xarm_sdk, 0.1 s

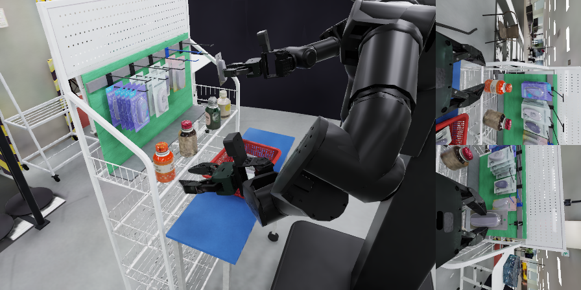R 517 -179 238, 97 8 -22, 8 -100 -1, 37. L 416 315 86, 96 0 -29, 0 -100 0, 54. Camera 50 872 618, 36 -76 -54, -91 -42 0
right.set_servo_cartesian([516.7, -179.2, 238.1, -176.5, -77.6, 1.1])
right.set_gripper_position(353)
left.set_servo_cartesian([416.3, 315.2, 86.5, 179.8, -72.9, 0.3])
left.set_gripper_position(511)

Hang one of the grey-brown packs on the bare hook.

right.set_servo_cartesian([534.2, -185.9, 240.6, -178.5, -80.4, 2.0])
right.set_gripper_position(215)
left.set_servo_cartesian([416.4, 315.2, 86.6, 179.9, -73.0, 0.3])
left.set_gripper_position(520)
